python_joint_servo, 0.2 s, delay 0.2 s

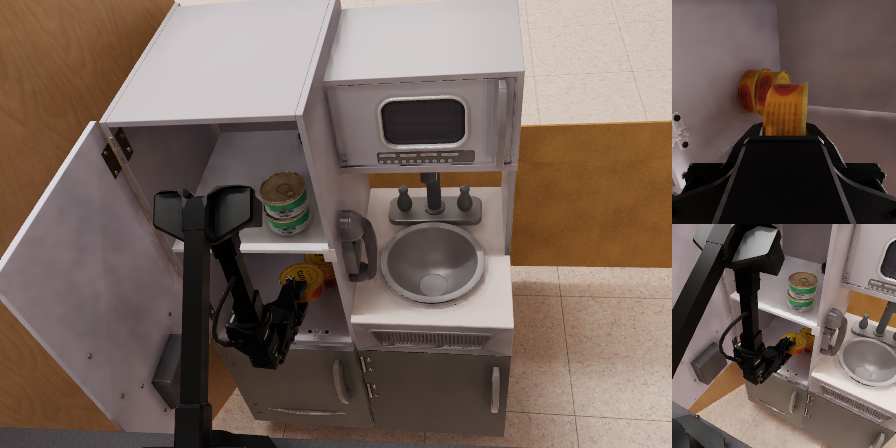R joints 5 60 36 9 -73 -87, 364 13 117, 92 -4 -39, 38 -6 92, 30. Camera -201 -250 891, 67 21 -72, 14 -98 -15
arm.servo_j([0.081, 1.041, 0.633, 0.158, -1.267, -1.523])
arm.gripper.move(0.030)

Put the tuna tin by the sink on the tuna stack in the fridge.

arm.servo_j([0.001, 1.156, 0.342, 0.040, -1.207, -1.556])
arm.gripper.move(0.000)
